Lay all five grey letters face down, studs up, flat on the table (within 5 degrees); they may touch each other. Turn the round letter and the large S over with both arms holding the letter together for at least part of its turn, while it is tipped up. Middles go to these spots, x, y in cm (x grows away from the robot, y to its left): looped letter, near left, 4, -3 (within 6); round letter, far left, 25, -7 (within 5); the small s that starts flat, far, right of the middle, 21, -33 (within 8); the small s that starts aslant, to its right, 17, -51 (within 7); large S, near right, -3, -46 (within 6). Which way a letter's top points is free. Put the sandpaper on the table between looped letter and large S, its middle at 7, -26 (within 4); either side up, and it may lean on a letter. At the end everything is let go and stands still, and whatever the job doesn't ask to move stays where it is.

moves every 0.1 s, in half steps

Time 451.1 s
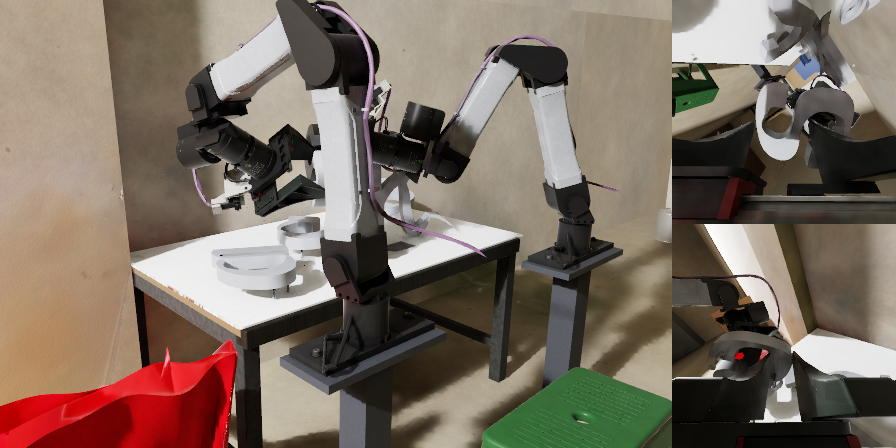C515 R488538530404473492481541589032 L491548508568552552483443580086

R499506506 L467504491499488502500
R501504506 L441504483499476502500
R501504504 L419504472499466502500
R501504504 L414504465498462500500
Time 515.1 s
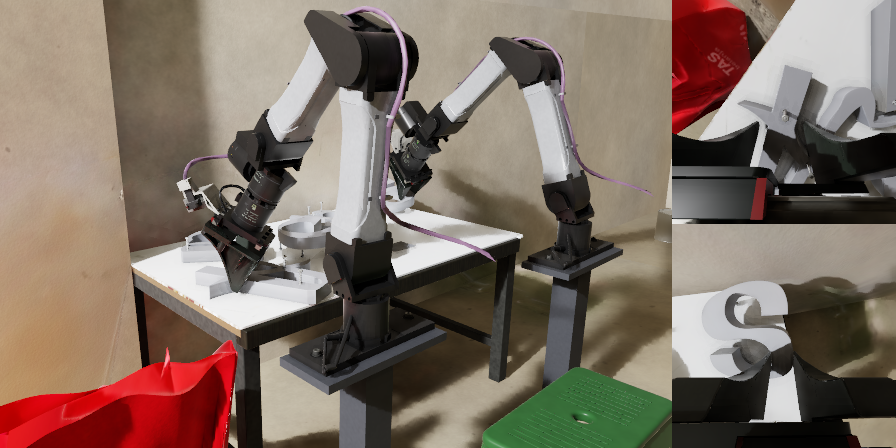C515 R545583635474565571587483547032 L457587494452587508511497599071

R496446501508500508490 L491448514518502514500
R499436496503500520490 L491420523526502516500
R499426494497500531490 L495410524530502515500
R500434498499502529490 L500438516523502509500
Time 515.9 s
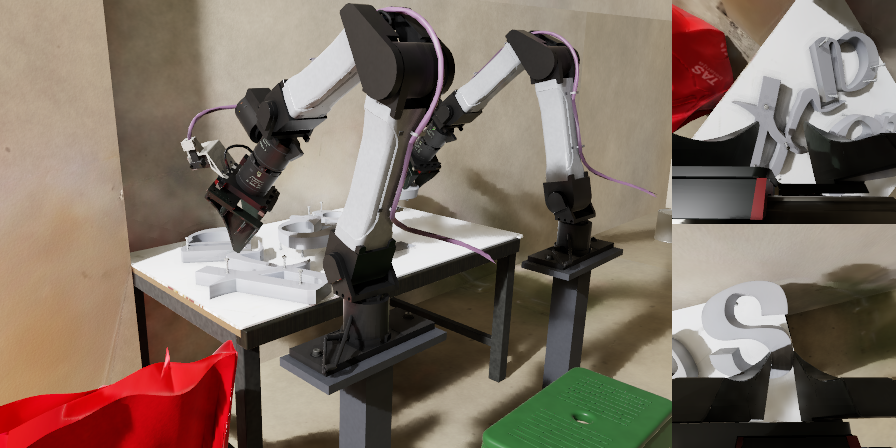C515 R548577633463567564589505546032 L458569500446579529515475596071

R487450478484500539490 L538444555530514487500
R489454480487500534490 L536450549526512488500
R489452480486500536490 L539446559530514489493
R486454477484500539490 L543444562532514486493
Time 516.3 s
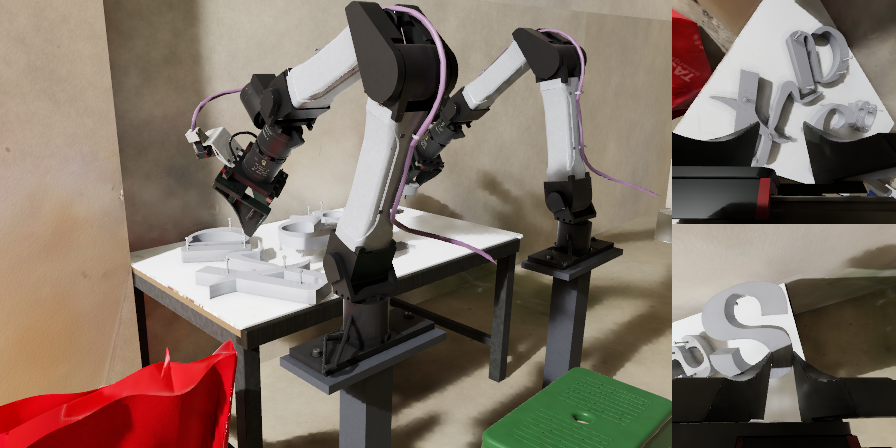C515 R548575630454567558587522543032 L463563507453578541518463591067

R489454478486500534490 L541448558528514487495
R486452477486500536490 L541444562530514487500
R484448475484500539490 L547444567532514486500
R484450475486500536490 L544448564530512487500
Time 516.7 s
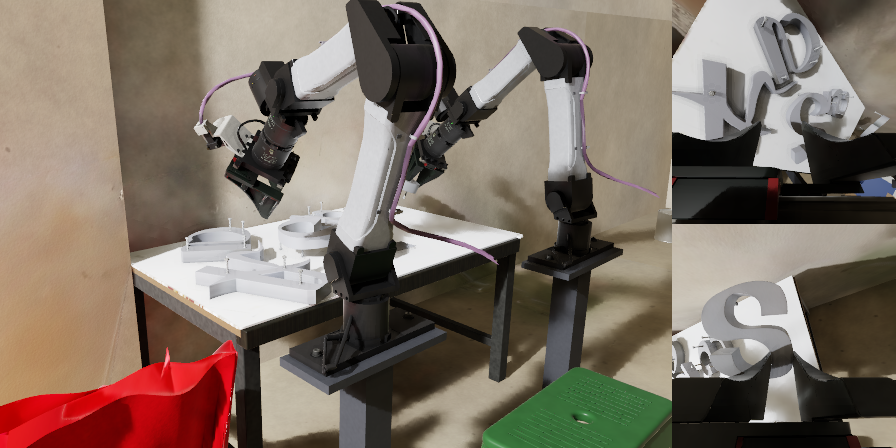C515 R548574627445566552584539539032 L469557516462575554521450584065

R480448476486500536490 L543448568530512487494
R479448474486498538490 L544448572529512485494
R482450476486498536490 L543454568527512485500
R481448474484500537490 L543458570527514483500
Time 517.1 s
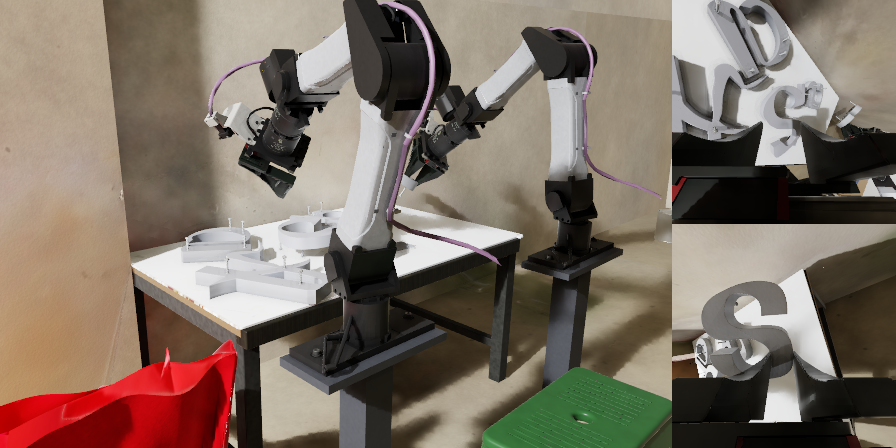C515 R546572624437562546577554533032 L475550525469568567522437574059

R479446470484500539490 L546460573527514483500
R479448470486498536490 L543460570525514484500
R478448468484498537490 L546462571525514484500
R478448468482498537490 L547460575527514483500
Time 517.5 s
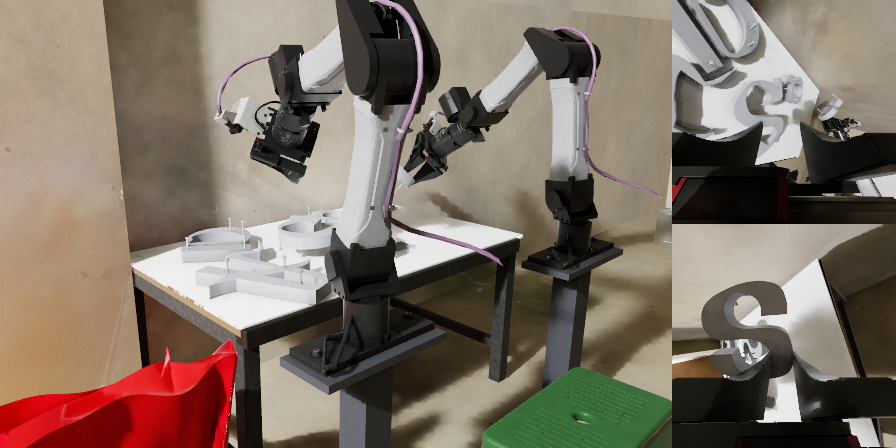C515 R543570620428556541568569526032 L481545536478560577522426564059

R480450468484500535490 L545464567525514484500
R478448466484500535490 L545466567524514482500
R475448465482500537490 L546464571526516481500
R476450467483498533490 L542468566523514484500
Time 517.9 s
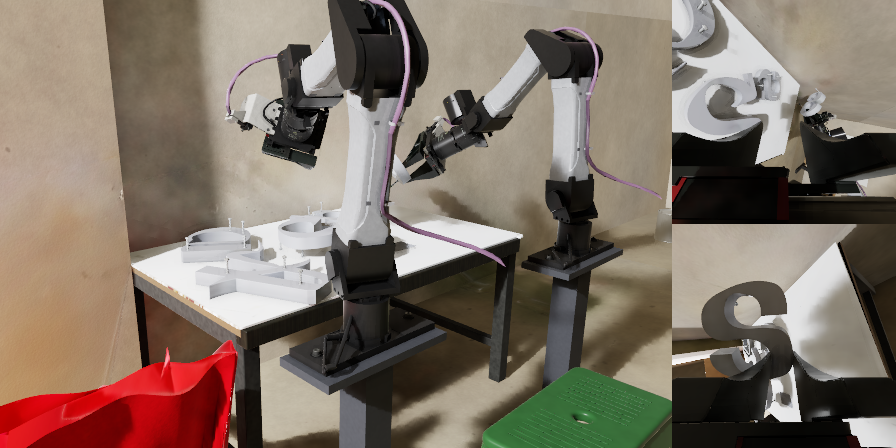C515 R540568616420548537557580518032 L486540547487549586521416551059

R472452461479498534490 L544472566523516482500
R468448458478498538490 L544468572524516482500
R472452461481498533490 L539474559521516485500
R467454454477498534490 L541476560523516482500
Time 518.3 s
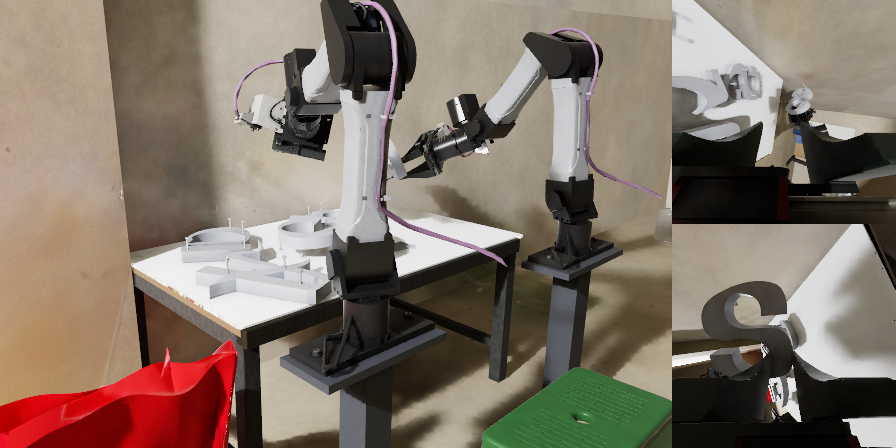C515 R537565613414538534543590509032 L491537557496538593517409538059

R459452448476496539490 L543472568526518481500
R467460456478496530490 L535480553519516485500
R462468453472496529490 L537486551519518483500
R454470453471498534490 L535478560526518481500
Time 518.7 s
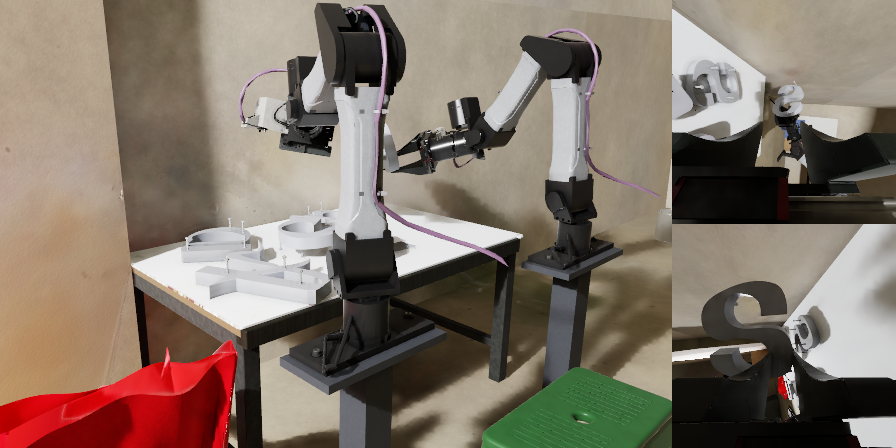C515 R531559607408524531526596503032 L494533567504524597513404523059

R435472450468498536490 L538478565530522480500
R434486454460498532490 L536492557524522480500
R447492467465500525490 L530498540516518482500
R460492477473502515490 L525494529513516485500
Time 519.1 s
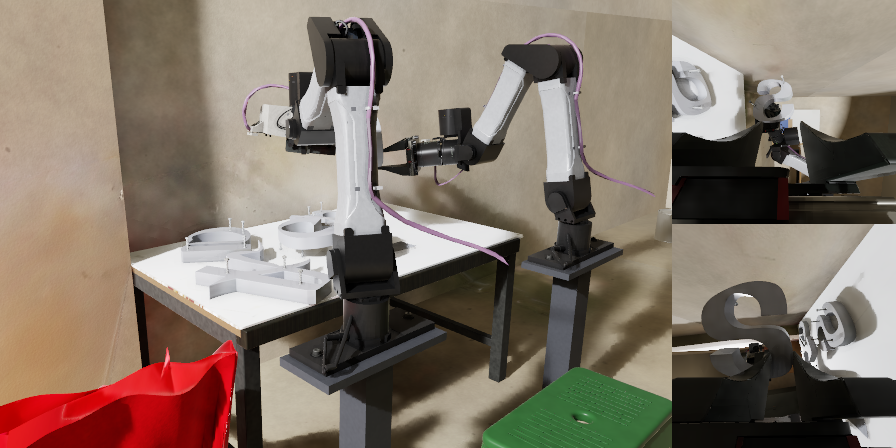C515 R521557600404513525510599489032 L497532575512509599506401508059

R466492479481502509490 L520490522512514489500
R467488481492500508490 L517492521510512491500
R470486485496500507490 L516496517509512494500
R472486488499500506490 L514500515507510494500
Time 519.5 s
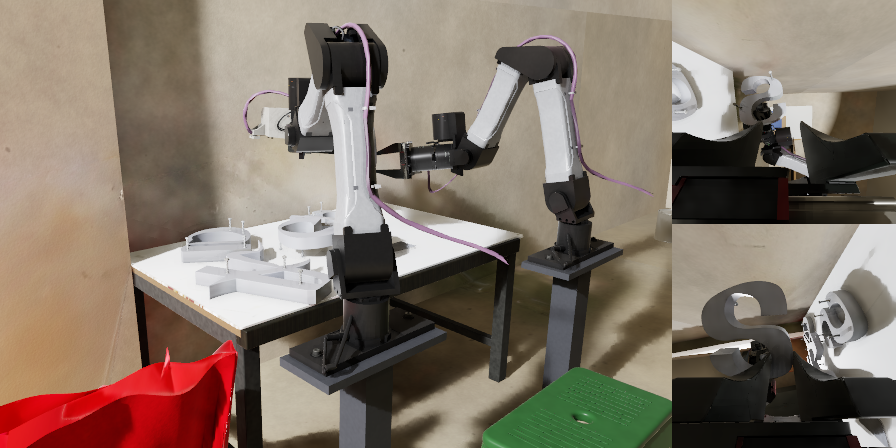C515 R517558596403513523509598482032 L498531578516502599502400502059

R475480491502500508490 L513498513505508497500
R475478491502500508490 L511498512505508497500
R474476494502500508490 L511496512507508496500
R473474492504500507490 L511498514507508496500
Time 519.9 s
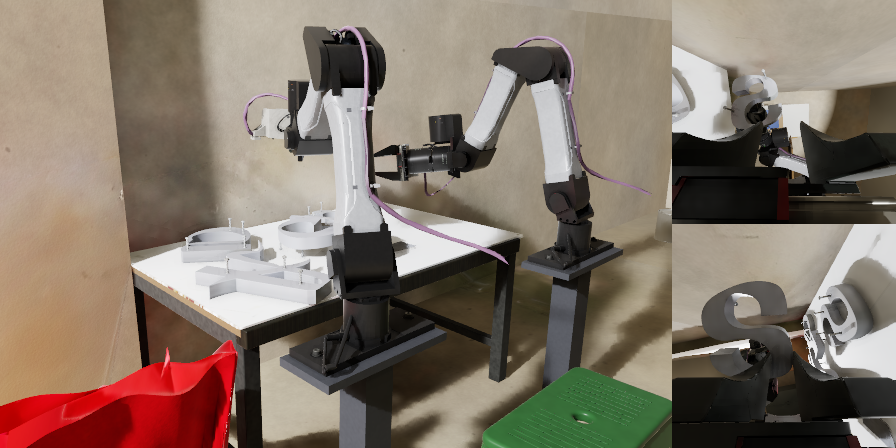C515 R515559594403513521509598480032 L498531579518499598501400499059

R476472495504500509490 L511502512503506497500
R480470501506500509490 L510502508501506498500
R482472504506502507490 L510500506502506500500
R485472506506502507490 L510498506
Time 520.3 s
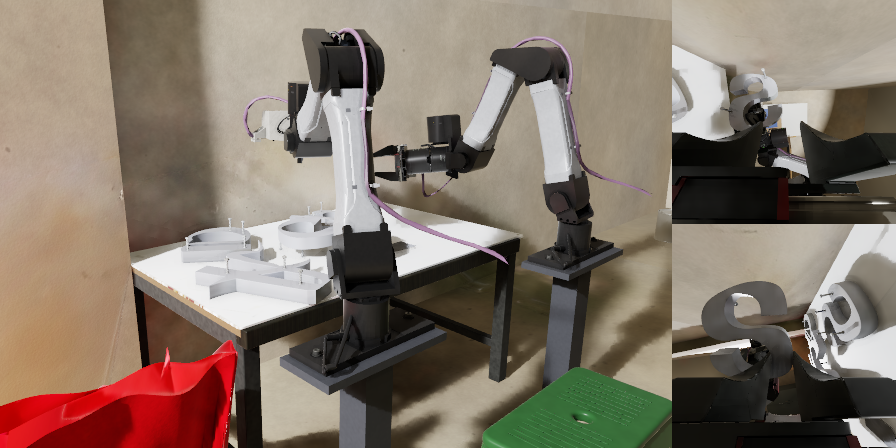C515 R514559593403513521508598480032 L498531580519498598499400498059

R484472504506502507490 L510500506
R484474504506500507490 L510500506
R488478503505500505490 L507502504
R495486503 L507500503
